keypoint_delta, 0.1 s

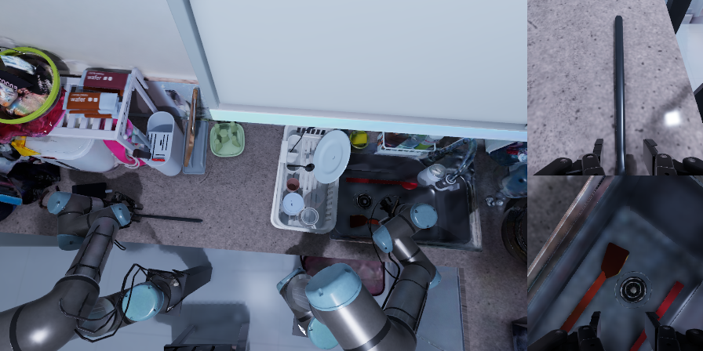R 501 1201 135, 5 99 14, -50 -9 86, 49. L -522 1227 131, 50 87 -5, -9 0 -100, 45. Camera 1472, 0 97 24, 100 0 0

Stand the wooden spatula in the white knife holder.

R514548509496499493516503493 L500500500500500505500500496
